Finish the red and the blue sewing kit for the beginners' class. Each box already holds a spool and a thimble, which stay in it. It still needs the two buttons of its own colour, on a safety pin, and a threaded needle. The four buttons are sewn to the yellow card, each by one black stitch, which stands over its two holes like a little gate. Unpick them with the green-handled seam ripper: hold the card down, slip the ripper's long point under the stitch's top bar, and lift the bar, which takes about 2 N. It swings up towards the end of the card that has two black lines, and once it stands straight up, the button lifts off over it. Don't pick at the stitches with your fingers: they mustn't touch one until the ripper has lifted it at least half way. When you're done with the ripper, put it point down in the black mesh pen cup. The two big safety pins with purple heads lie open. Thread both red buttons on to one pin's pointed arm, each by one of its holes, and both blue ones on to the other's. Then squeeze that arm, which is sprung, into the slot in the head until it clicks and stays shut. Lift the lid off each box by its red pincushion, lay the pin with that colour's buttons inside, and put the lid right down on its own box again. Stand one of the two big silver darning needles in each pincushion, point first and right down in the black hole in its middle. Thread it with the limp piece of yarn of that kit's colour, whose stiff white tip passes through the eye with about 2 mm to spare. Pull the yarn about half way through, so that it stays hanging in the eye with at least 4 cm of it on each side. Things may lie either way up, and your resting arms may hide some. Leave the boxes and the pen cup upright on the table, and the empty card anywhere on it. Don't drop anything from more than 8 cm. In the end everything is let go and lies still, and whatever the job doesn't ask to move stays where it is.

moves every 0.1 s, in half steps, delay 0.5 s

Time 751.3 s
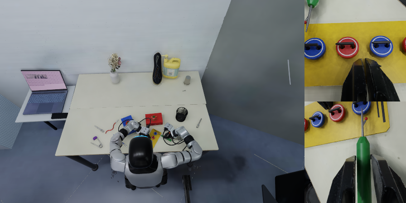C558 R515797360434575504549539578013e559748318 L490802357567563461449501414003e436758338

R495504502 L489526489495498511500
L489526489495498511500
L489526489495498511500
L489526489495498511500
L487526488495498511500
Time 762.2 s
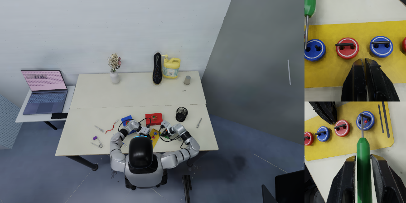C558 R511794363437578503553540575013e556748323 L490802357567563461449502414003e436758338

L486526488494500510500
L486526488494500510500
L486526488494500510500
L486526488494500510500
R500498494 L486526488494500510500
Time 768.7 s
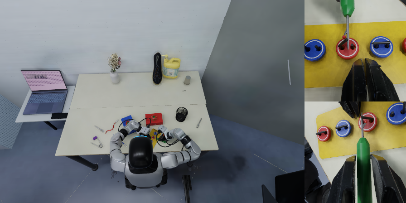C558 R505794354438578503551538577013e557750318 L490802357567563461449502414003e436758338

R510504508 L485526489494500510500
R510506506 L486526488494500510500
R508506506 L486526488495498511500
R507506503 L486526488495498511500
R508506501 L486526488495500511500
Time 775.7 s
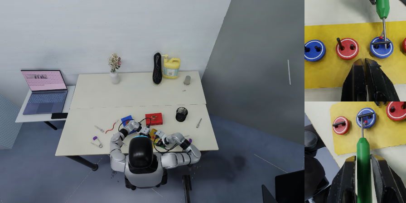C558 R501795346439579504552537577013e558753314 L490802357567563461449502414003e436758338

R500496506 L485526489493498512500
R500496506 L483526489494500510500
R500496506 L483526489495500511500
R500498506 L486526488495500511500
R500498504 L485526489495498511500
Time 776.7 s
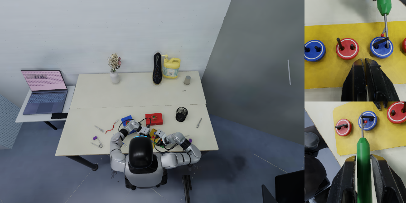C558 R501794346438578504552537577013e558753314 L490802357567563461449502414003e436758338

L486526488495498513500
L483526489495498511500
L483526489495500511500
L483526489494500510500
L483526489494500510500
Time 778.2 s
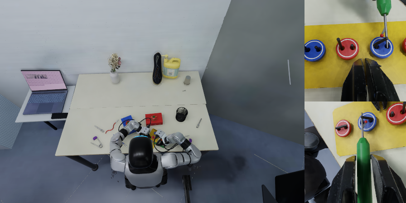C558 R501794346438578504552537577013e558753314 L490802357567563461449502414003e436758338

R503498508 L483526489493500512500
R503500508 L483526489493500512500
R505500509 L486526488493500512500
R502502505 L486526488495500511500
R503502503 L485526489495500511500
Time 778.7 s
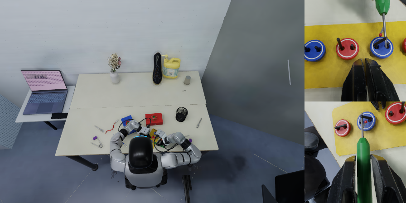C558 R501794346438578504552537577013e558753314 L490802357567563462449502414003e436758338

L485526489495500511500
L483526489494498510500
L485526489494500510500
L485526489494500510500
L483526489495498511500
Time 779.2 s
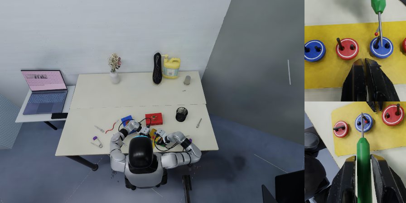C558 R502793347437578503551538577013e558752315 L490802357567563461449502414003e436758338

L483526489495498513500
L483526489495498513500
L483526489493500512500
L483526489495500513500
R503500493 L483526489495500511500
R502500484 L485526489495500511500
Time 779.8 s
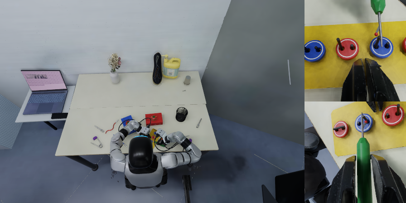C558 R502793347437578503551538577013e558752315 L490802357567563461449502414003e436758338

R516496476 L483526489495500511500
R525492471 L483526489495500511500
R510496461498496504490 L485526489494500510500
R485498453500494506490 L483526489494500510500
R478498463500494506490 L483526489495500511500
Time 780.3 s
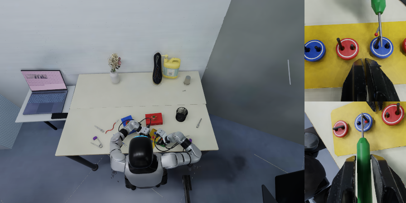C558 R502794347438578504552538577013e558752314 L490802357567563461449502414003e436758338

R478500465498494506490 L486526488495500513500
R475500466495496507490 L483526489495498513500
R476504464495496507490 L483526489495498513500
R478502465493496506490 L485526489494500510500
R483500473496496505490 L483526489494500510500
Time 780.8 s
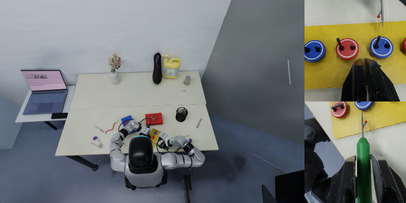C558 R507795341440580506554535576013e561749307 L490802357567563461449502414003e436758338

R480502479494494504490 L483526489494500510500
R475502481493494506490 L483526489495498511500
R477504482491494505490 L483526489495498511500
R482506480490496503490 L485526489495500511500
R483506484490496503490 L483526489493500512500
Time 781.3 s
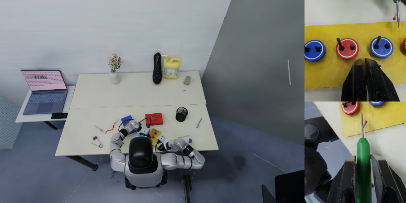C558 R504795338440579508554534577013e561750305 L490802357567563461449502414003e436758338

R483504482490496503490 L483526489493500512500
R489504480490496503490 L485526489493500512500
R492502477492496503490e503494499 L485526489494500510500
R491500479491496505490e503494499 L483526489495498511500
R490498481491496505490 L485526489495498511500
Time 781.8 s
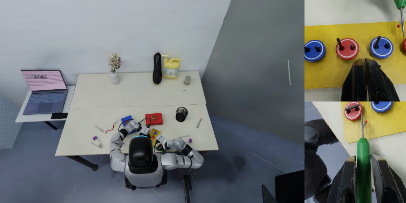C558 R502796339439579508553533578013e560752306 L490802357567563462449502414003e436758338

R489498480491496505490 L483526489495498513500
R493500484495496502490 L483526489493500512500
R496500490 L483526489493500512500
R497500492 L483526489495500511500
R497500497 L485526489495500511500
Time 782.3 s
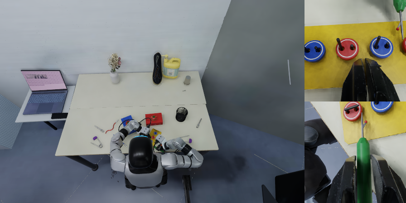C558 R501796339439579507554534577013e560752307 L490802357567563461449502414003e436758338

L483526489495498511500
L483526489494498510500
L483526489494500510500
L483526489493500512500
L485526489495500513500
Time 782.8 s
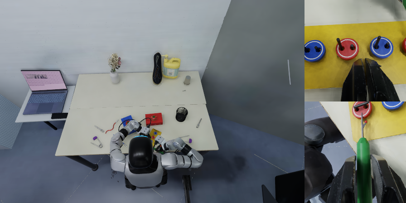C558 R500796336438578504552537577013e559753307 L490802357567563461449502414003e436758338

L483526489495500513500
L483526489495498513500
R499498502 L483526489495500511500
R499496502 L483526489495500511500
R495496502 L483526489494500510500
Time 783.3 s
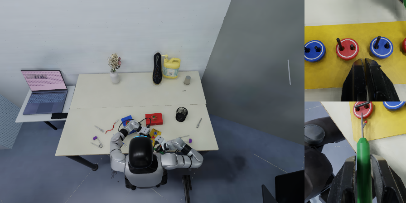C558 R500797336438578504552537577013e559753307 L490802357568563461449502414003e436758338

R490498503 L485526489494500510500
R488500502 L485526489494500510500
R489504500 L483526489495498513500
R491500501 L483526489495498513500
R491498501 L483526489495498513500
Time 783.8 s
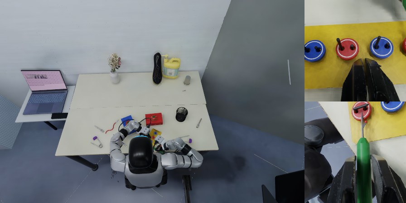C558 R500796337438578505552536578013e559753307 L490802357567563461449502414003e436758338

R494494500 L483526489494500510500
R494490498 L483526489495500511500
R498486499 L485526489495500511500
R497484501 L483526489495500511500
R498488504 L483526489493500512500
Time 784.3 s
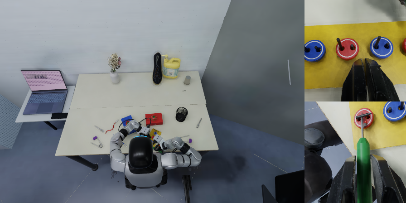C558 R497796338438579505552535578013e558755309 L490802357567563461449502414003e436758338

R498492504 L483526489493500512500
R498494504 L483526489494500510500
R498494504 L483526489495498511500
R498494504 L485526489495498511500
R498496504 L483526489493498512500
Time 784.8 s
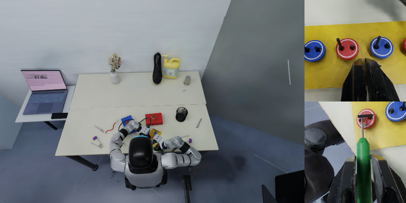C558 R497795337439579504552536577013e558755311 L490802357567563461449502414003e436758338

L483526489493500512500
L483526489494500510500
L485526489495500511500
L485526489495500511500
L483526489495498513500
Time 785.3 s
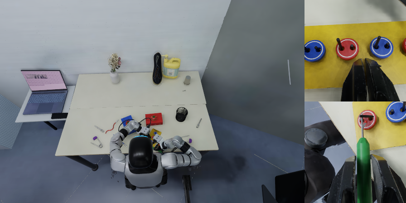C558 R497794337438579504552537577013e558754311 L490802357567563462449502414003e436758338

L483526489495498513500
L485526489494500510500
L483526489494500510500
L483526489494500510500
L485526489495498511500
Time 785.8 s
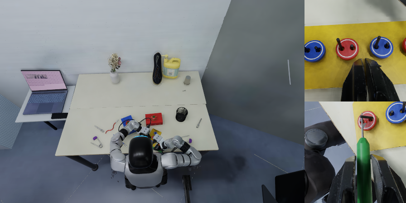C558 R497794338438579504552537577013e558754311 L490802357567563461449502414003e436758338

L483526489495498513500
L483526489495498511500
L483526489494500510500
L483526489494500510500
L483526489494500510500
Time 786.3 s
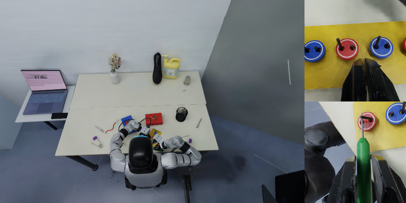C558 R497794338438578504552537577013e558754311 L490802357567563461449502414003e436758338

L485526489495498513500
L485526489493500512500
R501500503 L483526489493498512500
R503498503503502499490 L483526489495500511500
R504498506 L485526489495498511500
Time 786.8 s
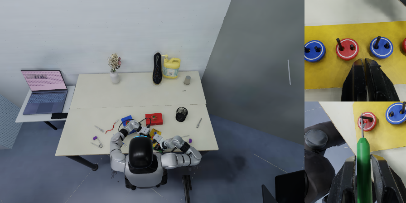C558 R497794338438578504551537577013e558754311 L490802357567563461449502414003e436758338

R506498507 L483526489495498511500
R506500507 L483526489494498510500
R508500507 L483526489494500510500
R507502505 L483526489494500510500
R505502504 L483526489495500513500
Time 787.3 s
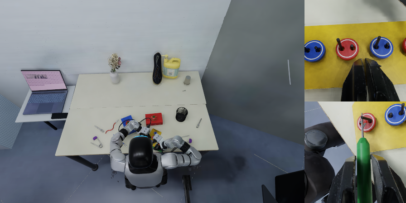C558 R497793338438578505552536578013e558754311 L490802357567563461449502414003e436758338

R505504504 L485526489495500513500
R506504502 L483526489495498513500
R506504502 L483526489495500511500
R504502502 L483526489495500511500
R504502502 L483526489494500510500
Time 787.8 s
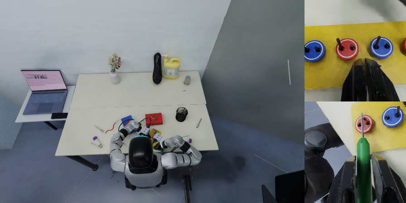C558 R497793339437578505551536578013e558754311 L490802357568563461449502414003e436758338

R504502502 L485526489494500510500
R504502502 L485526489493500512500
R504502502 L483526489495500513500
R504502502 L483526489495498513500
L483526489495498511500
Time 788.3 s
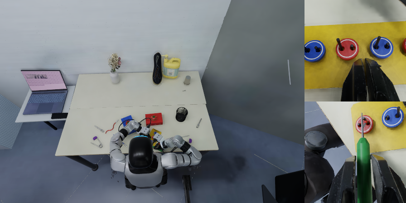C558 R497793339437578504551537578013e558754311 L490802357567563462449502414003e436758338

L483526489495498511500
L483526489494500510500
L483526489494500510500
L483526489494500510500
L485526489495500513500
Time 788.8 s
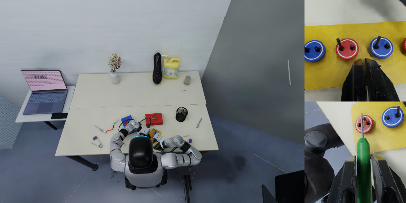C558 R497793339437578504551537578013e558754311 L490802357567563461449502414003e436758338

L485526489495500513500
R501500492498500499490 L483526489495500513500
R502498484 L483526489495500513500
R519494475 L483526489493500512500
R531488467 L483526489493500512500
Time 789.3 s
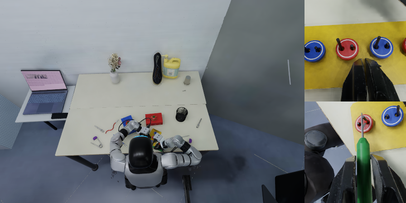C558 R497793339438578504551537578013e558753311 L490802357568563461449502414003e436758338

R522460489504490502490 L489514491496500509500
R502434512506482502490 L493502495498500506500
R494432519502482501490 L495498496
R509444521497480490490 L480468496501502507500
R521446539501476481490 L465438496507504509500
R526454541500474478490e489444558 L448436494511508511500
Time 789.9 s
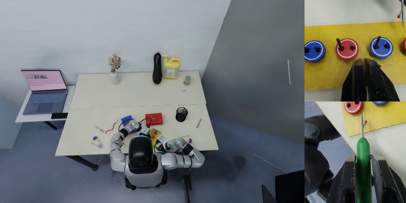C558 R505794337443582507556533576013e561749307 L490802357567563461449502414003e436758338

R529468529495478481490e490448541 L440456493514510514500e442452494
R531478526495482481490 L429474495515510517500e446454489
R515490511494486489490 L454486492509508510500
R520486515495486487490 L451490493509506510500
R520480521497484486490e491464516 L441486495514508512500
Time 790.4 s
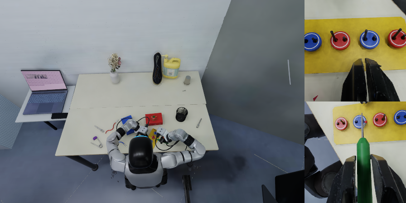C558 R507778349450586511546516587013e561739317 L484797357563568462449499414003e429754338

R527470535503482482490 L421486498517508518500
R517488516496486488490 L448490500514508512500
R518492514494484489490 L448492500514508512500
R520484521497482486490 L435492501515508515500e473464480
R527474535503480482490 L417490503518508518500e468458474
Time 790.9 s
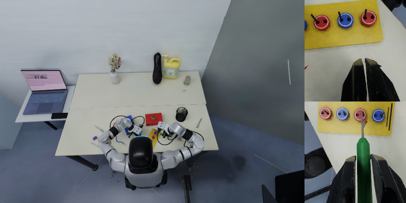C558 R513772357462592508537507593013e559730324 L471792355553577465444501417003e419746336

R520486519499486487490 L446494500513508512500
R521488517497486486490 L446498500512506513519
R521484522498482484490 L435498501515508517519
R525476534501478481490 L412496503518506520511
R518488520499484487490 L439498501512506513500
